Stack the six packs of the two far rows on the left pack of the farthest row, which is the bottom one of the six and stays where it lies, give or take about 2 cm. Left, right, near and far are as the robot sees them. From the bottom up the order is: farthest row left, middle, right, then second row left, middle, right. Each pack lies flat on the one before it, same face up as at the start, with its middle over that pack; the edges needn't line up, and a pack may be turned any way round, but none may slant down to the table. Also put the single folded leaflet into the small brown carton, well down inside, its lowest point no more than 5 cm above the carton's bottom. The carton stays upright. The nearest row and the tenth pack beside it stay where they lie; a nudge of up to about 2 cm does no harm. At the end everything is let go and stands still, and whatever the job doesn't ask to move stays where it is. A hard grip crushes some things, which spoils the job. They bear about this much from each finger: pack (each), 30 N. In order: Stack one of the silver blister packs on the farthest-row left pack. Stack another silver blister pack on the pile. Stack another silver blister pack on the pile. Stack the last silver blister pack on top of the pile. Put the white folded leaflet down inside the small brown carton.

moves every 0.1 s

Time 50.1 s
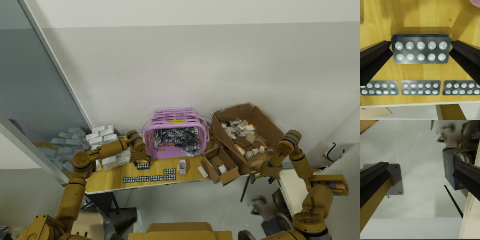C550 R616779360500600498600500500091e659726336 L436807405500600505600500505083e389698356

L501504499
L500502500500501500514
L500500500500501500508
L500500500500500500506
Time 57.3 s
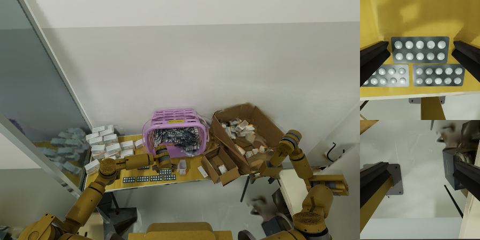C550 R616779360500600498600500500091e659726336 L474812396499599515600501504088e418703350

L500501500500500500495
L500500500500500500495
L500500500500500500492
L500500500500500500492
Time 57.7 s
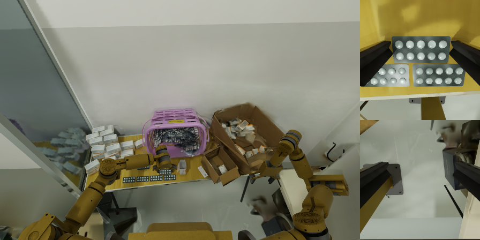C550 R616779360500600498600500500091e659726336 L474812396499599515600501504083e418704350

L500500500500500500492
L500500500500500500495
L500500500500500500506
L499494500
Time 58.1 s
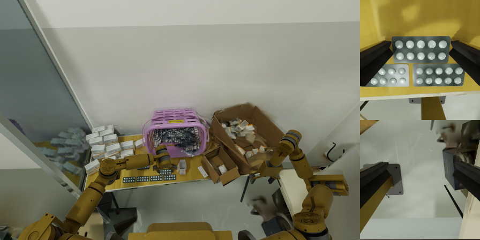C550 R616779360500600498600500500091e659726336 L475812396499599515600501504083e418703350

L499488500
L500486500
L499485501
L499485501
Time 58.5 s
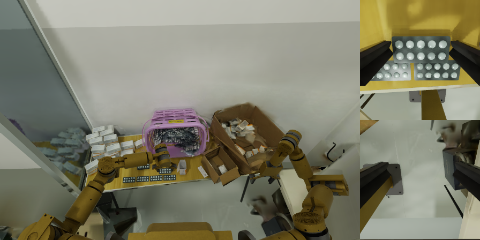C550 R616779360500600498600500500091e659726336 L474807395499599515600501504083e417701351

L500485501
L500491501
L500496501
hold
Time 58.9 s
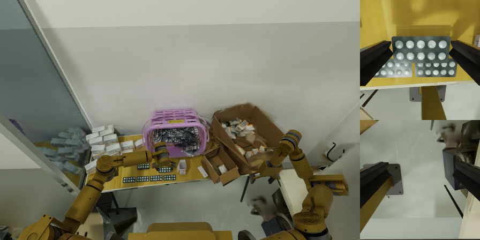C550 R616779360500600498600500500091e659726336 L474804395499599515600501504083e415699351

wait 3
L492500505e493500503
L470500515e473498509
L445501524e450497514
L426500527e434495513
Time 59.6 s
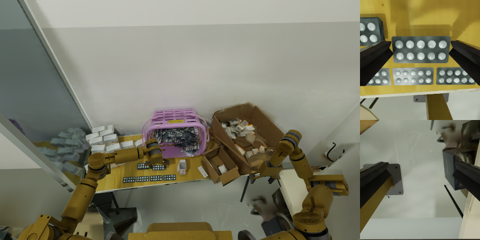C550 R616779360500600498600500500091e659726336 L459804401499599514600501503083e403698354

L422499522501498500500e429495509
L432499515e437496503
L455499507e458497500
L480499503e481498499
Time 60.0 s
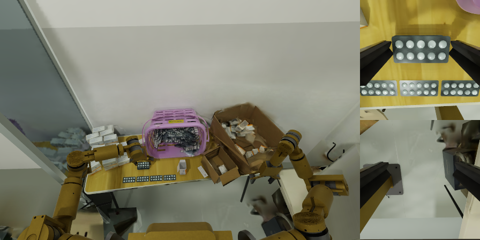C550 R616779360500600498600500500091e659726336 L436803406499599515600501505083e383696356

L495500501
hold
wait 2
L500506499
L500511498500501499500
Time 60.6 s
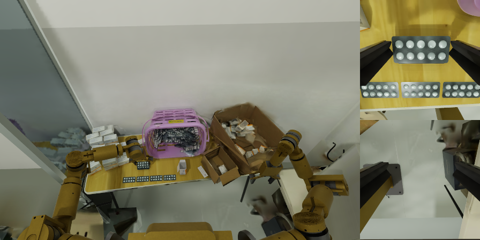C550 R616779360500600498600500500091e659726336 L436804406499599516600500504083e382696356

L499509498
L498504498500500500514
L500501499500500500508
L500501500500500500507
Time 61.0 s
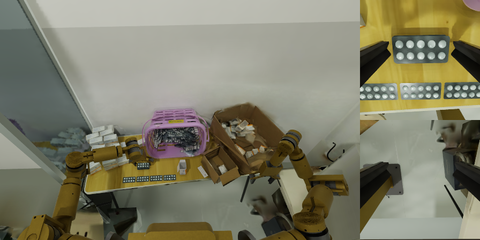C550 R616779360500600498600500500091e659726336 L436806406500599516600500504088e381698355

hold
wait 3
L500494500
L500488499
L500485500
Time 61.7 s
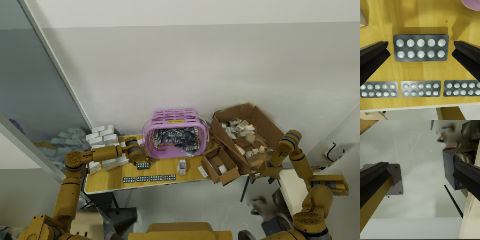C550 R616779360500600498600500500091e659726336 L436804405500599516600500504089e381697356

L500485501
L500487502
L500487501
L500486501
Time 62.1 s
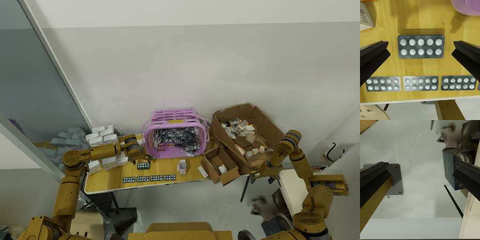C550 R616779360500600498600500500091e659726336 L436799405500599516600500504089e380694356

L500485501
L500485501
L501490501
L501496501
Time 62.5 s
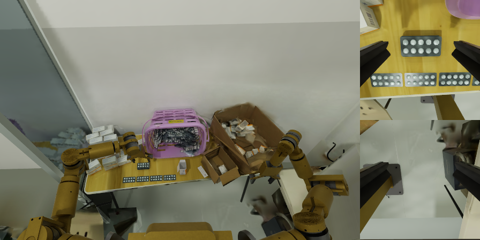C550 R616779360500600498600500500091e659726336 L436794406500599516600500504089e380691356

hold
hold
hold
R500494500500500500460
R500488499500500500460
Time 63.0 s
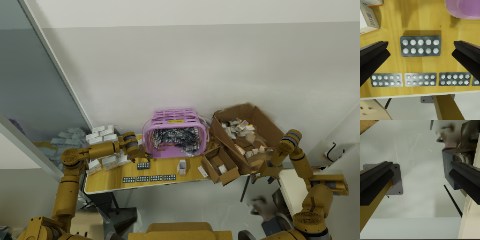C550 R616777360500600498600500500074e659725336 L436794406500599516600499504089e380691356

R499485500500500500464e506482505
R498489501500500500483e510480502
R502488502501500499460
R501486501501500500461
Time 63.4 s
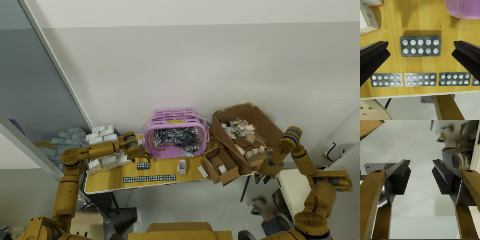C550 R616772360500600498600500500025e661719338 L436794406500599516600499504089e380691356

R500485501500500501472e505482503
R500489501500500500491e508480501
R502494502501500499505
R501498501501500500505
